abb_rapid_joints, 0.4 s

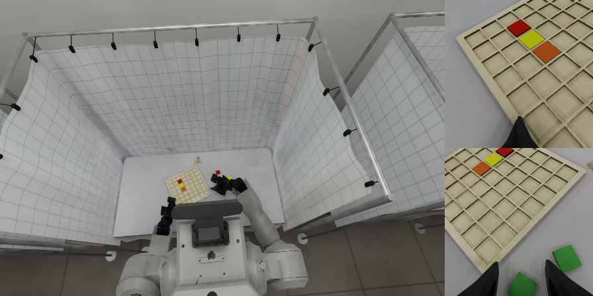R joints 8 -16 20 105 18 -32 55, 437 -1 46, 26 71 -66, 92 -39 -6, 43. L joints -39 14 -1 -118 -1 26 7, 358 239 19, 78 -13 -62, -24 -96 -11, 0. Camera 37 -30 1355, 44 -3 -90, -7 -100 0
T_ROB_R: MoveAbsJ [8.0,-16.2,19.8,105.0,18.0,-32.1,54.5], vmax, fine, tool0;
T_ROB_R: g_MoveTo 42.7;
T_ROB_L: MoveAbsJ [-38.6,13.8,-0.8,-117.8,-0.5,25.8,6.8], vmax, fine, tool0;
T_ROB_L: g_MoveTo 0.0;

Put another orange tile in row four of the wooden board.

T_ROB_R: MoveAbsJ [14.0,-14.4,13.9,107.5,16.0,-32.2,49.9], vmax, fine, tool0;
T_ROB_R: g_MoveTo 44.0;
